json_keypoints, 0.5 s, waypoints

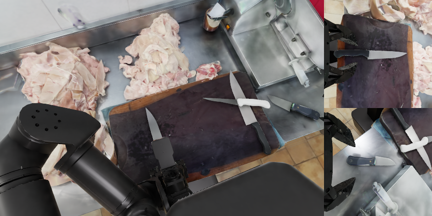R 216 -613 55, 21 23 -95, 76 -66 1, 95. L 194 33 90, 32 -1 -95, -1 -100 1, 56. Camera 169 56 807, 31 -10 -95, -31 -95 0
{"right": {"points": [190.7, -640.6, 168.8, 172.4, -575.2, 54.5, 258.9, -650.3, 55.1]}, "left": {"points": [156.2, 33.9, 204.2, 193.9, -5.0, 90.6, 194.4, 70.8, 90.1]}}

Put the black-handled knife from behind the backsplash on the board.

{"right": {"points": [189.4, -639.4, 162.1, 186.3, -587.1, 47.9, 242.3, -636.6, 48.2]}, "left": {"points": [156.2, 33.7, 204.2, 193.9, -5.1, 90.6, 194.4, 70.6, 90.1]}}
